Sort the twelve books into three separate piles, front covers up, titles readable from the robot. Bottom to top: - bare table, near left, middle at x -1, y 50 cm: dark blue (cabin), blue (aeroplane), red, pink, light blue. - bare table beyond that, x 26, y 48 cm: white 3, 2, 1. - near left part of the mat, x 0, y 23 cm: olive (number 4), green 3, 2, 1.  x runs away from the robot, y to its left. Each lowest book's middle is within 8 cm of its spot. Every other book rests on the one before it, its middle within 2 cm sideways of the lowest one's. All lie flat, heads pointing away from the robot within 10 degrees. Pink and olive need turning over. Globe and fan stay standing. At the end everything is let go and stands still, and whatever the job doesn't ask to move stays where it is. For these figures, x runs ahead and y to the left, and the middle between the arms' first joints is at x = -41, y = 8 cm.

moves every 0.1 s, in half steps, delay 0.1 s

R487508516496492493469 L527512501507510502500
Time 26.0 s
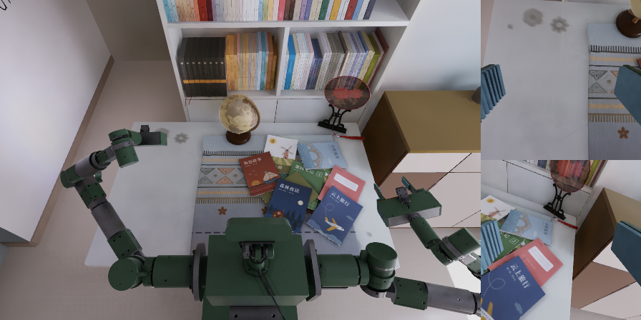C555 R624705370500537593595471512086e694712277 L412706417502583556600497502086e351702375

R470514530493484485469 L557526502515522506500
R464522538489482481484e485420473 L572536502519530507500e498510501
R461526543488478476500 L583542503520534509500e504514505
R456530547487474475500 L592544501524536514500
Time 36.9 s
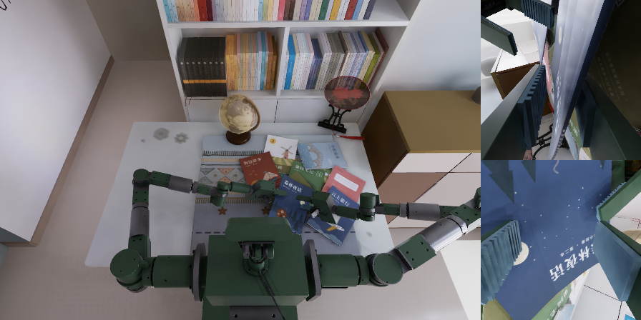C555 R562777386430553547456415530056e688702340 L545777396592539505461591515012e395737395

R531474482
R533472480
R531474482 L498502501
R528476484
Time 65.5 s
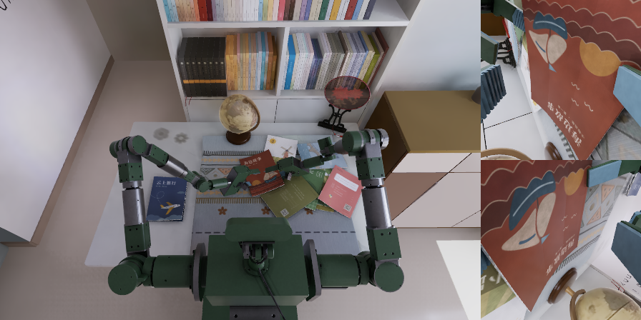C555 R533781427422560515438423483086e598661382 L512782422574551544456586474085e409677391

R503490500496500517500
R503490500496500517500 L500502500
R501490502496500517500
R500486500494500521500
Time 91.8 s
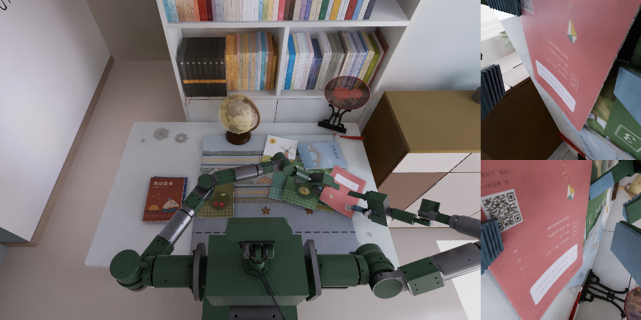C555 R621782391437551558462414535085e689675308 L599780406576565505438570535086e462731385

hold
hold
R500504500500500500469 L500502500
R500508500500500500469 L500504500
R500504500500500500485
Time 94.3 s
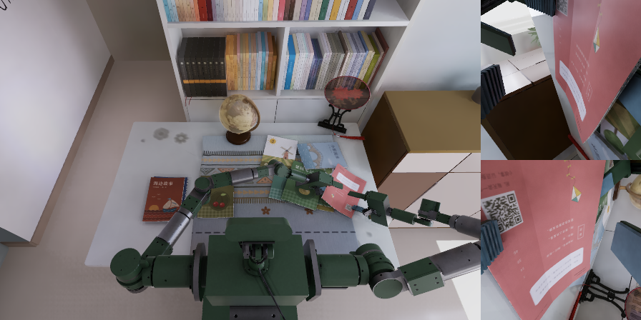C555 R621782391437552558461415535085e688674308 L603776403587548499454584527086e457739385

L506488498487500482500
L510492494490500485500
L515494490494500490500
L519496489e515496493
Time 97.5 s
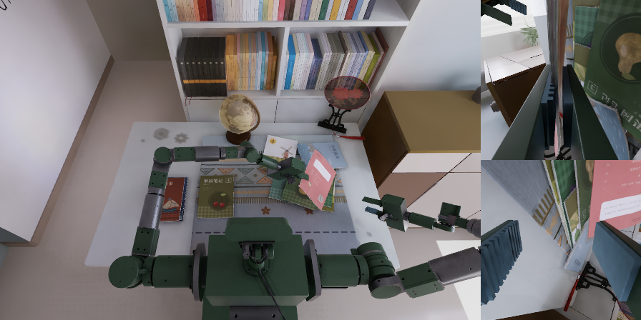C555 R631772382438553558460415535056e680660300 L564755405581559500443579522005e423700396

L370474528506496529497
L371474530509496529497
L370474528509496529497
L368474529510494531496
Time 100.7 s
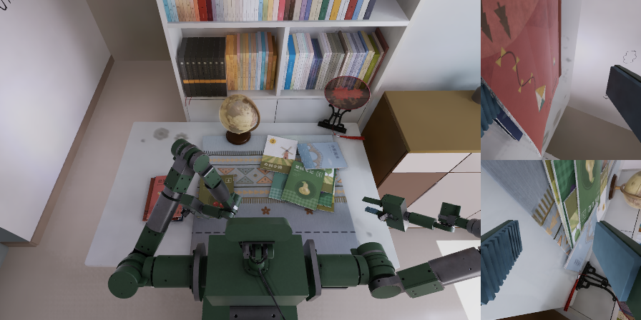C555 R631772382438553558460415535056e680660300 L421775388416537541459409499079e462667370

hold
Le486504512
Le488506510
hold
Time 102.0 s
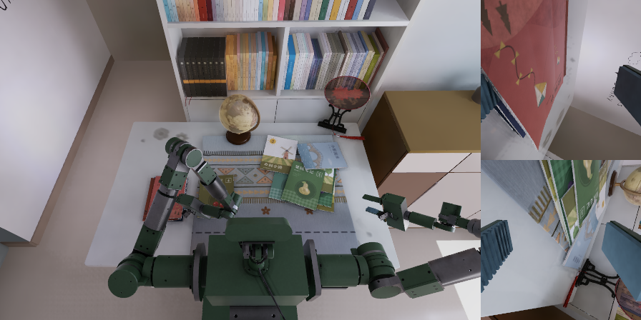C555 R630767383441553561462415536087e679659298 L425776388421545541450413500086e453666374

R481452586504538489500 L565486500500498463500e422466513
R478476604498538488500 L545464501501500470500
R474500616493536488500 L525440505502500477500
R474508618489532493500 L516450507502500467500
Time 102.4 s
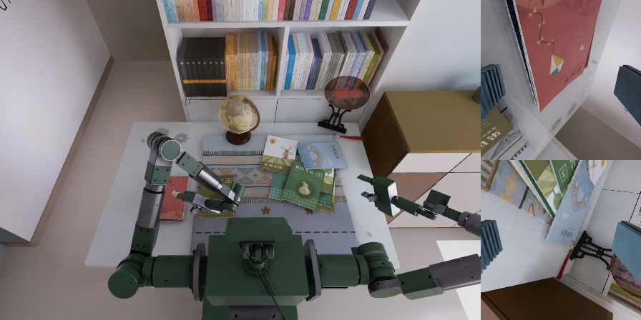C555 R626762402464557574465418546087e680661297 L435770388432561541433426498086e439658374

R478510614487530497500 L512468508501502455500
R484518612498528504500e531602615 L509474511501502445500
R488530607508528509500e512586615 L509474511500500438500
R493548592517526512500 L503468519502498436500e293492451
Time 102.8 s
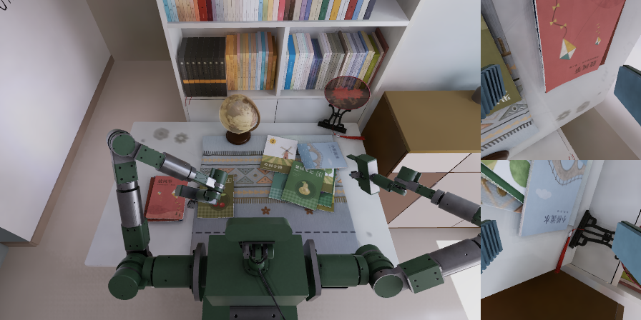C555 R621763428481559578478419555087e689683318 L438763390457580541412453499086e408648369

R489564574526522512500 L496464527503496435500e285518439
R498564541522516510500 L486450540503490438500
R499560511515508508500 L479442549501488442500
R502540499505504503500 L467430564501482445490
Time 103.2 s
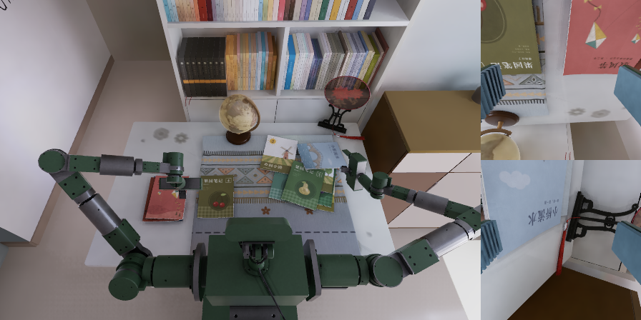C555 R620774442489544589494410543087e689700336 L436753396497591542400498495086e364654357

R499512498 L457420573499478449490
L452416579498478454491
L449414582498476457493
L447414580498476457491
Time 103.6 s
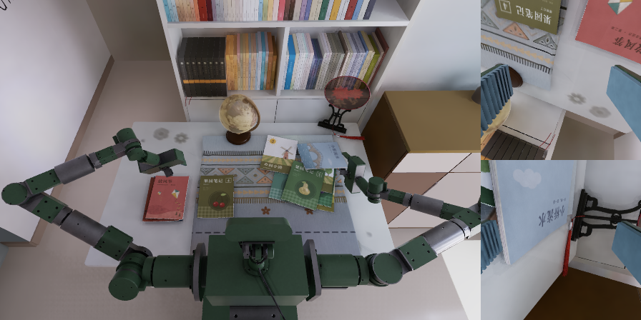C555 R621778442489543590495410543087e689704337 L426734415526587543410538478073e336674342

L449414579498476457492
L449414582498476457491
L449416582498476460492
L450446581497476459492
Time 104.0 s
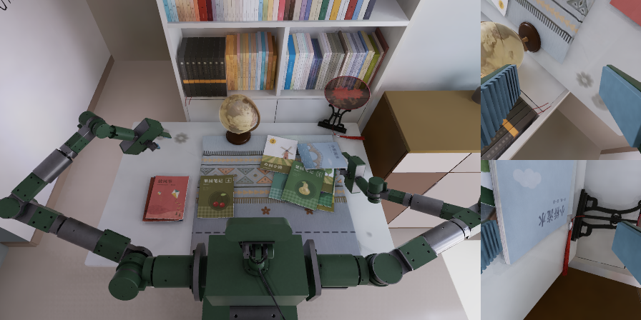C555 R621778442489543590495410543087e689704337 L416717430542577548429560464061e330682337

L452476579498476457494
L467516551498484470500
L487544522499492483500
L495530507499496493500
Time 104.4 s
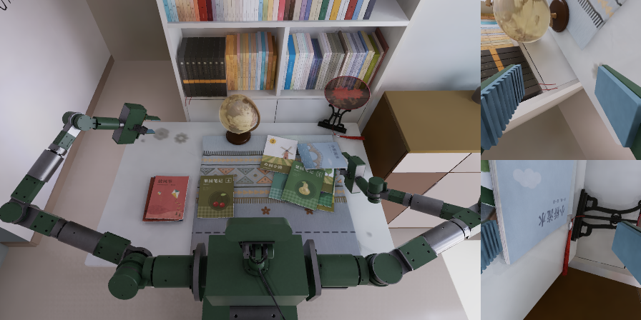C555 R621778442489543590495410543087e689704337 L408713444553565554452576455055e327689337

L496508501
L500500500
hold
R500518503
R499534506
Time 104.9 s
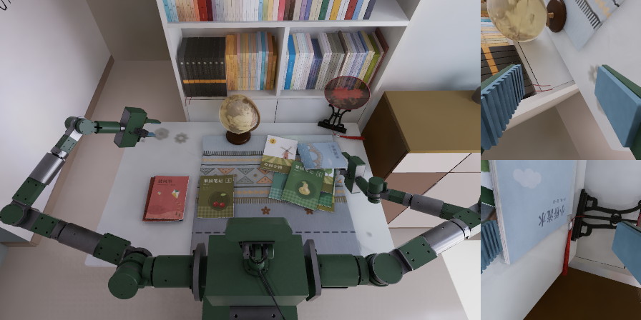C555 R620778442489542590495409542087e689704337 L407717444554565554454576454055e326692336

R498530504
R500520503
R498510501
hold
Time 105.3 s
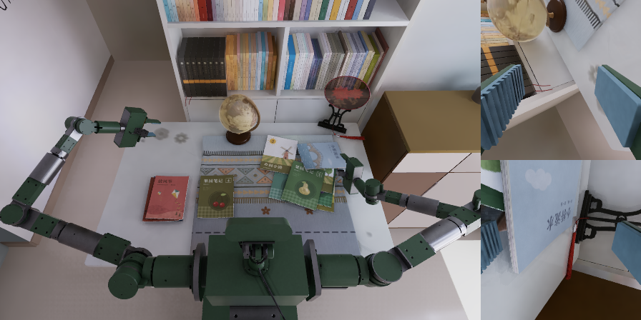C555 R620782443489542590495409541087e689707340 L407717444554565554454576454055e326692336

hold
hold
R500504500
R500508500
R500506500
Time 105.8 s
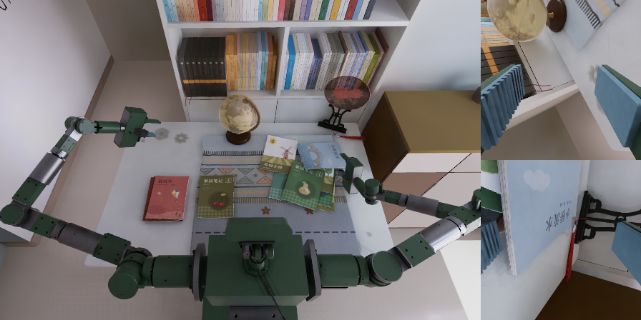C555 R620782443489541590495409541086e688707340 L407717444554565554454576454055e326692336

hold
hold
hold
R501500502
R500496503
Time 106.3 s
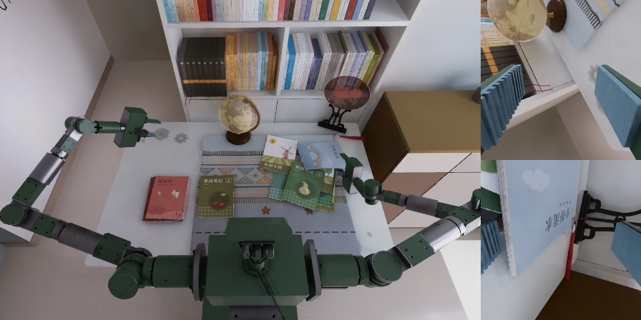C555 R620782444489541591495409541085e688707341 L407717444554565554454576454055e326692336

R499500508
R499502514
R497500521
R496502527
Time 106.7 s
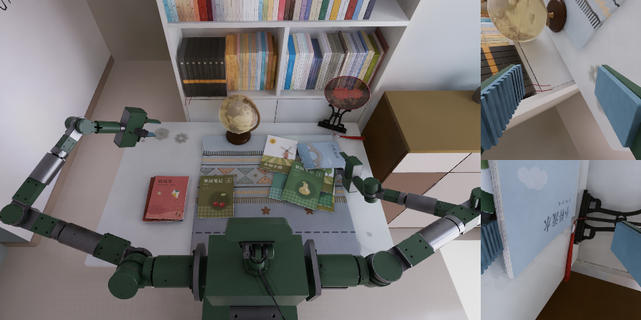C555 R620782446489541591495409541085e688707342 L407717444554565554454576454055e326692336

R496500527
R496498527
R497498513500498500460
R499500498500498500460
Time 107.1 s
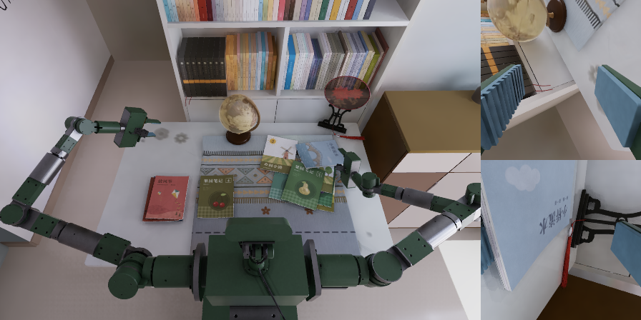C555 R619782451489541590495409541077e686707346 L407717444554565554454576454055e326692336

R501500494500500500460
R501500494500500500460
R501498494500500500462
R501498494500500500480
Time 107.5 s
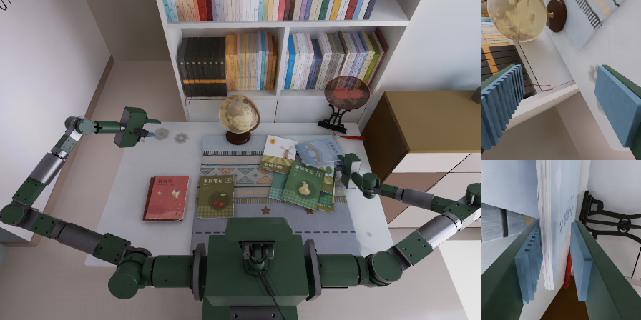C555 R619783450489542590495409542014e686707345 L407717444554565554454576454055e326692336

R501498494500500500495
R502500493500500500495
R501500494500500500495
R501498494
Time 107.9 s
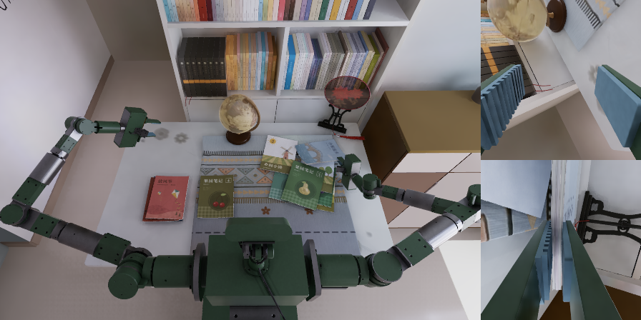C555 R619783449489542590495409542007e687707344 L407717444554565554454576454055e326692336

hold
hold
hold
hold
R500476484
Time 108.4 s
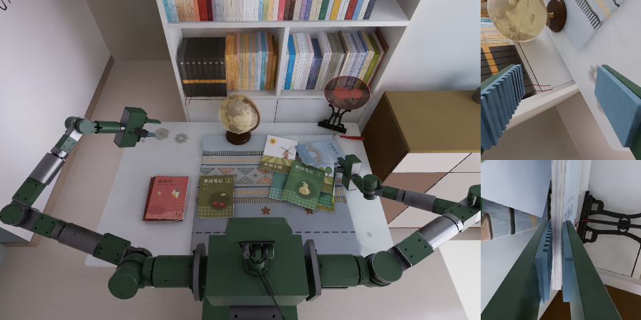C555 R619783448489542590495409542007e687706343 L407717444554565554454576454055e326692336

R500454466
R501424445
R502400431504502502495
R498388426506502508495
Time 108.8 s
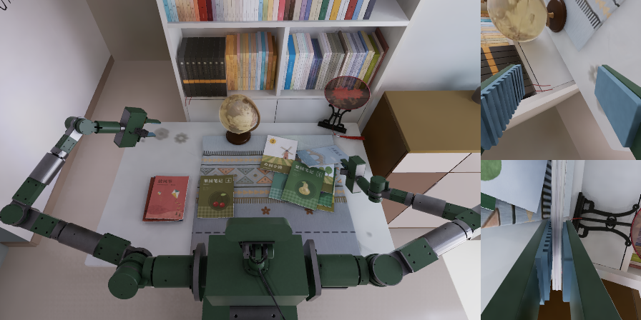C555 R619769436489543590494410542007e691701331 L407717444554565554454576454055e326692336

R494390424506500508495
R448416444509490511495
R401444463512482514495
R377476480512474511495
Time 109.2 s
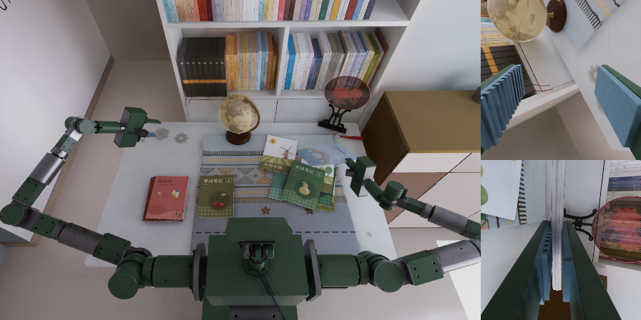C555 R612751425482536592499407537007e694700319 L407717444554565554454576454055e326692336

R366498495513470513495
R362506498513468513495
R363506495515468511495
R363506495513466513495
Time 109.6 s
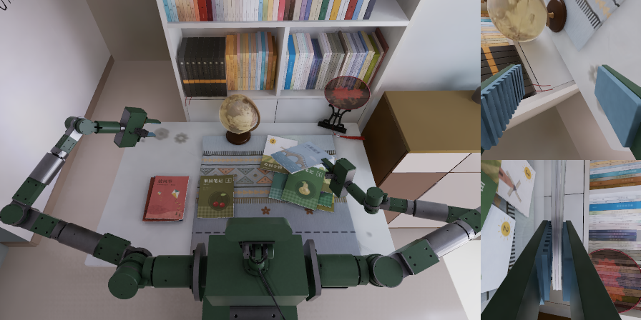C555 R583749423459524588501404526007e688701338 L407717444554565554454576454055e326692336

R361506496513462513495
R363506495513460510495
R363504495512460508495e445542585
R361502493511460507495e439540582
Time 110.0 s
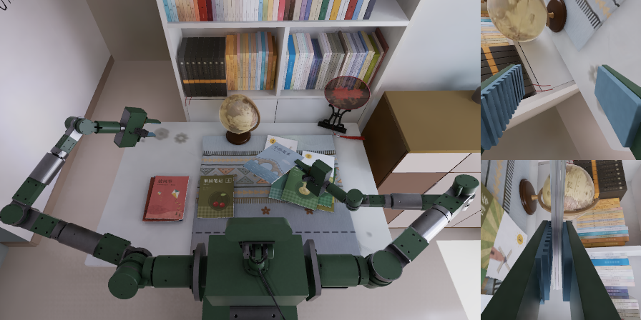C555 R553750422434511574503401517007e678710358 L407717444554565554454576454055e326692336

R360502492511460504495
R361502493510460502495
R361500493509460498495
R361500493506464495495
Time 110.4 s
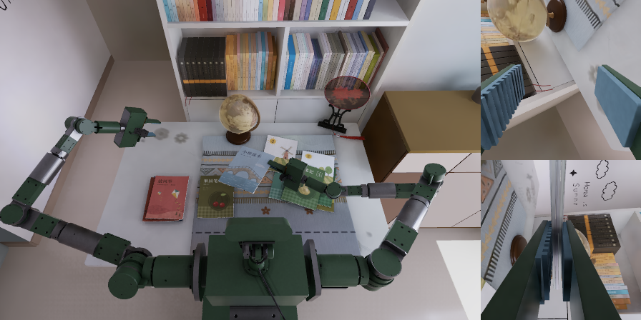C555 R523750421414504551501400509007e663718375 L407717444554565554454576454055e326692336

R363498495505466493495e405514567
R361496493505470491495e393496566
R361498493502474490495
R360498492501476486495
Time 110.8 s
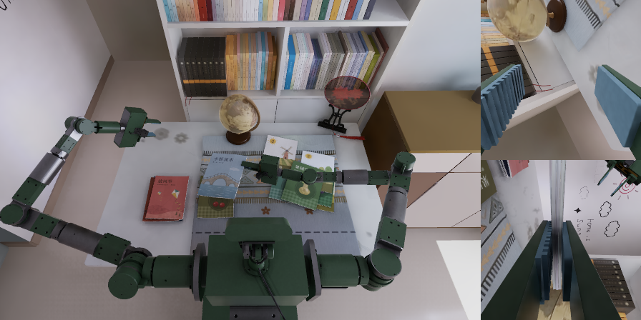C555 R494751420405508529493400505007e642718389 L407717444554565554454576454055e326692336

R360498492502480483495
R360494494502484483495
R360496492499486483495
R360498489497488481495
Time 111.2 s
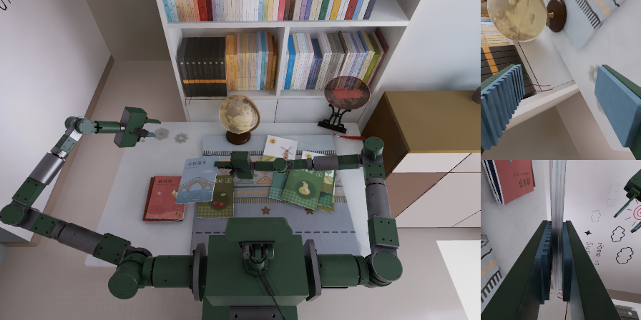C555 R464751420403520516480402502007e611705397 L407717444554565554454576454055e326692336

R360500489497490481495
R359498490499490483495
R359500487500490484495
R383520488500492487495
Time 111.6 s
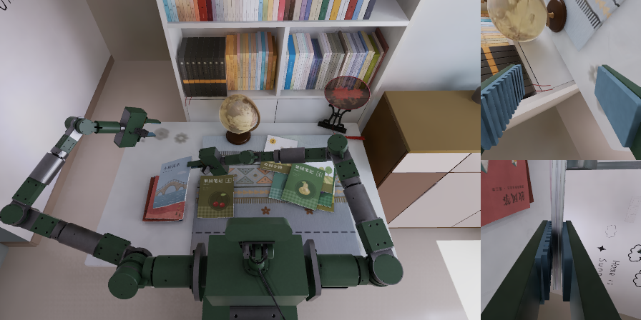C555 R434751419406534509466406502007e578694394 L407717444554565554454576454055e326692336

R404538489497494490495e382516458
R452556493496498493495e428522476
R491568492496502495495
R513562497
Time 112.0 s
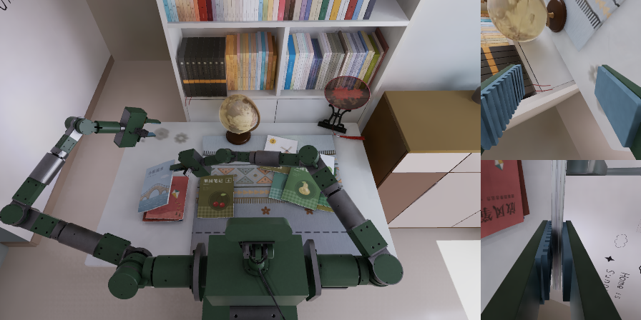C555 R419759418408540506460408501007e558696387 L407717444554565554454576454055e326692336

R524552498
R527544498
R524540498
R511522501500502500540
